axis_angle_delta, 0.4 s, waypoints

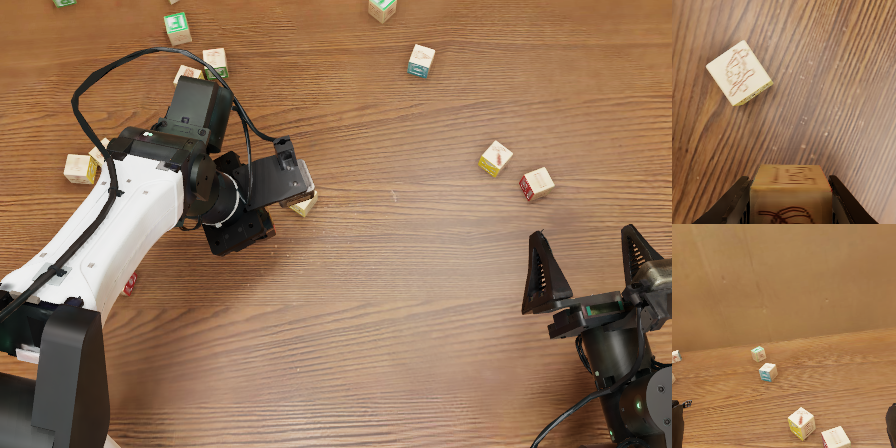R 244 -226 205, 99 14 1, 14 -97 -20, 98. L 322 112 75, 10 -36 -93, -95 -32 3, 30. Camera 28 30 890, 33 -1 -94, -3 -100 0

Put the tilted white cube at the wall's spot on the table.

right position: 0.0 0.0 0.0; rotation: 0.03 -1.00 -0.05 0.1
left position: -5.1 -5.5 -0.4; rotation: -0.06 -0.05 -1.00 14.6; gripper: 1.8
